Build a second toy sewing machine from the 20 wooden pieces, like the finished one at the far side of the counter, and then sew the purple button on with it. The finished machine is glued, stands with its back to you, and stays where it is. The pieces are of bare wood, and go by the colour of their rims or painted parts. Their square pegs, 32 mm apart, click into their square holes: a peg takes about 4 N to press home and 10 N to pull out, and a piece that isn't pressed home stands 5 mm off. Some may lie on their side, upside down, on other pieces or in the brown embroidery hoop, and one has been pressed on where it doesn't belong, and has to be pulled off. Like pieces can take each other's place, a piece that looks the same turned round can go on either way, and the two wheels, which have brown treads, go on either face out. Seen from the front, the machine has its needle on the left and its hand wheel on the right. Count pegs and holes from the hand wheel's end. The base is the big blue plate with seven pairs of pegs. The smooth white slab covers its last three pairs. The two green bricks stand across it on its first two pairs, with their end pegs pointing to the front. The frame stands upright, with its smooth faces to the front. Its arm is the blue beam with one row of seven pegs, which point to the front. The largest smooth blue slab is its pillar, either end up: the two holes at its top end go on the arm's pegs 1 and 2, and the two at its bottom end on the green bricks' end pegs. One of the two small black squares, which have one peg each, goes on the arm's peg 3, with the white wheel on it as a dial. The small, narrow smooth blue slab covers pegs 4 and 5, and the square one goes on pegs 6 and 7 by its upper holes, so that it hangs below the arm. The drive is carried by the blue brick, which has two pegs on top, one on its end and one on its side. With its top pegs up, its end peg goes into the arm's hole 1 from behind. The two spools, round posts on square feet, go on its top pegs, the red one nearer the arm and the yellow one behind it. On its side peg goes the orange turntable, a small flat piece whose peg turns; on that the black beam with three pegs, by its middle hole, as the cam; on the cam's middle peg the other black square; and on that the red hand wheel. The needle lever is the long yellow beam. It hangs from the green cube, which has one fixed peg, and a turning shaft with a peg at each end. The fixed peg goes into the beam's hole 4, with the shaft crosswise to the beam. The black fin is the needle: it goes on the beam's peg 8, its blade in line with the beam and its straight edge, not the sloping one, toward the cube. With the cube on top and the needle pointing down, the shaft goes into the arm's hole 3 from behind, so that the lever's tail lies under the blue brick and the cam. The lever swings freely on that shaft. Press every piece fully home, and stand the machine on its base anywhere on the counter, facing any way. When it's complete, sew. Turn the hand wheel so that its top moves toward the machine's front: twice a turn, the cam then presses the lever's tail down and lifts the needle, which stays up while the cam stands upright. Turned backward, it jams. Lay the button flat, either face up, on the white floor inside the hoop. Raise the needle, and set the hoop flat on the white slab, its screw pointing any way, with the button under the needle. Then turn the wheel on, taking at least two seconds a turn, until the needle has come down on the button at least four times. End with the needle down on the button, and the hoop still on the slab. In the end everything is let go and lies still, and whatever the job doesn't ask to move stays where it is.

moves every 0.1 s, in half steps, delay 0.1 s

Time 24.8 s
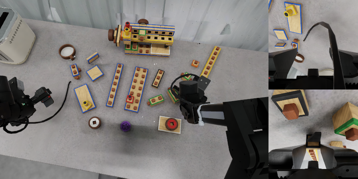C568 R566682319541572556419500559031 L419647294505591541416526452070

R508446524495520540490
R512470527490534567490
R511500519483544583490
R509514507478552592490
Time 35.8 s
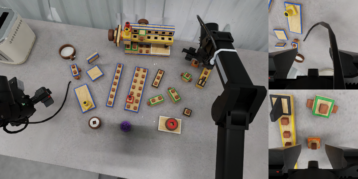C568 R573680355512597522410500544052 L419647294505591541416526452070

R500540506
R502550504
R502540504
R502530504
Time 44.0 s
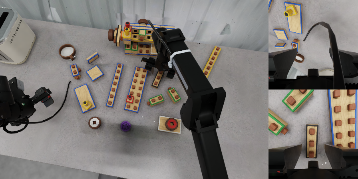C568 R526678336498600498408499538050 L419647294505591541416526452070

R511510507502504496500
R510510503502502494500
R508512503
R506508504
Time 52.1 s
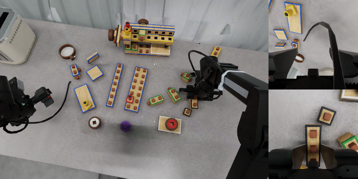C568 R566684311500600499400500510031 L419647294505591541416526452070

R499520482492500501490
R499520482492500501490
R499520482492500501490
R499520482494500500490
R499520482494500500490
R499520482492500501490
R499520482492500501490
R499520482492500501490
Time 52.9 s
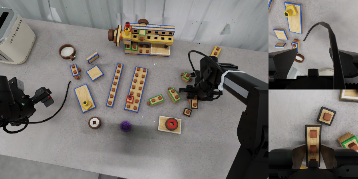C568 R566684311500600499400500510031 L419647294505591541416526452070

R499520482492500501490
R499520482494500500490
R500508494498500500490
R500496504502500500490
R500498502500500500519
R500500500500500500519
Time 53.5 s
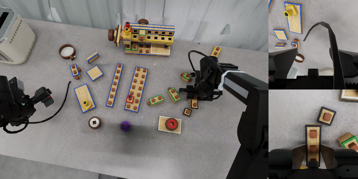C568 R566684311500600499400500510032 L419647294505591541416526452070

R500482500500500500517
R498466502
R496424498500504500500
R494392494500508500500
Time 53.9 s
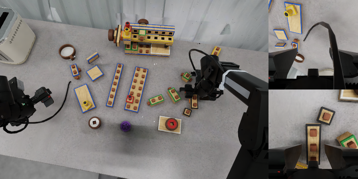C568 R566681311500600499400500510049 L419647294505591541416526452070

R471414454500532500500
R450454415500554500500
R454524417498552500500
R473566450502540500500
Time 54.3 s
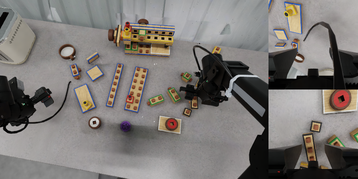C568 R560669300500600497404500528049 L419647294505591541416526452070

R491568483504524498500
R498548498504512498500
R499520508504504498500
R502506506
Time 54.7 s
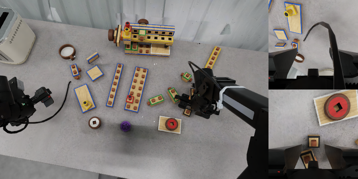C568 R557679295499600498409500541049 L419647294505591541416526452070

hold
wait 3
R502512500
R500526500
R500538500502502500500
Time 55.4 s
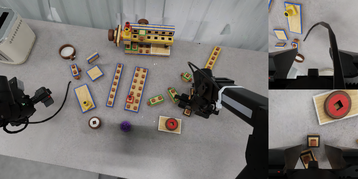C568 R557681296500600498409501542049 L419647294505591541416526452070

R502540500
R502530502
R500520502
R500510500500500500460
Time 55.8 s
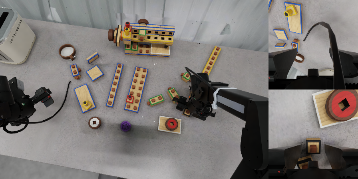C568 R557687296500600499409500542049 L419647294505591541416526452070

R500504500500500500460
R500502498500500500463
R502500500500500500470
R502500500500500500470
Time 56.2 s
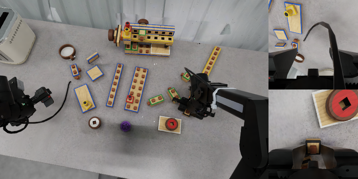C568 R557688296500600499409500542031 L419647294505591541416526452070

R500500498500500500470
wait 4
R500482500
R500464500
R469436486498494500490
R436420470496488500490
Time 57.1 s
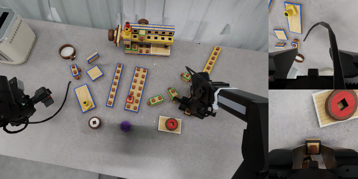C568 R557684296500600500409500542031 L419647294505591541416526452070

R467406488496472502490
R523404517498462502490
R580438557500462500490
R593478578502462498490
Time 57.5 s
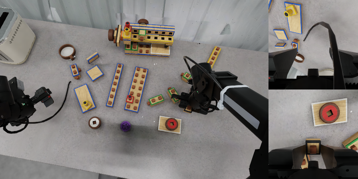C568 R555668297499600499404500527031 L419647294505591541416526452070

R563526572500470498490
R526550560498478498490
R498550534498486502490
R495540514500494502490
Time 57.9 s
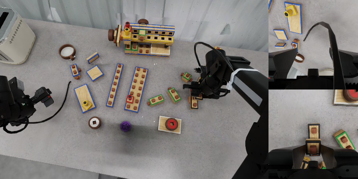C568 R566672310501600499401501512031 L419647294505591541416526452070

R497518508
R496508506
R498502504
R498500504
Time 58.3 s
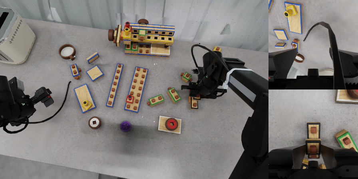C568 R566676311501600499401501511031 L419647294505591541416526452070

R496500502
R496500502
hold
hold
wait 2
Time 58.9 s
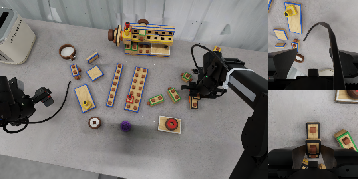C568 R566676311500600499401500510031 L419647294505591541416526452070

hold
R500502500
R502502498
R502504498
R502504496
R502504498
R502504498
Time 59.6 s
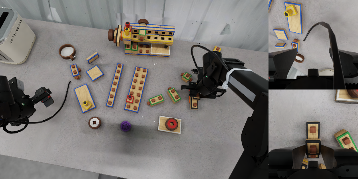C568 R566676311500600500401500510031 L419647294505591541416526452070

R502504498
R502502498
R500502498
R500504496
R500504496
R500504498
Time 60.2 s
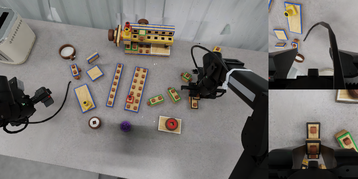C568 R566677311500600499401500510031 L419647294505591541416526452070

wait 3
R500502500
hold
R500504498
R500506498
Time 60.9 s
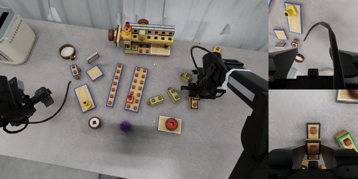C568 R566678311500600499401500510031 L419647294505591541416526452070

R500508498
R502506500
hold
hold
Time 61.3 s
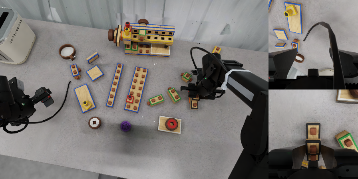C568 R566679311500600499401500510031 L419647294505591541416526452070

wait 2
R500510494498500498490
R497518488494500498490
R497524484492500501490
R499530478490500501490
R497522482494500500490
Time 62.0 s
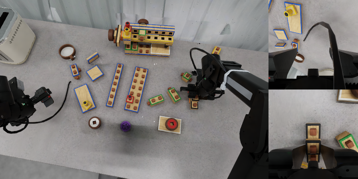C568 R566680311500600499401500510031 L419647294505591541416526452070

R497520482492500499490
R497520482492500499490
R497520480492500501490
R497520480492500501490
R499520482492500501490
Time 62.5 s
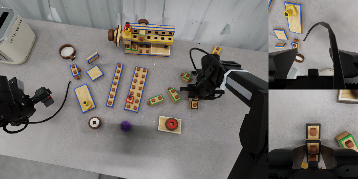C568 R566680311500600499400500510031 L419647294505591541416526452070

R497520480492500501490
R497520480492500501490
R497520480492500501490
R499520480492500501490
R499508492498500500490
R500494504502500500490
R500496504500500500519
R500498502500500500519
R500482500500500500518
R500466498
R483432491500496500508
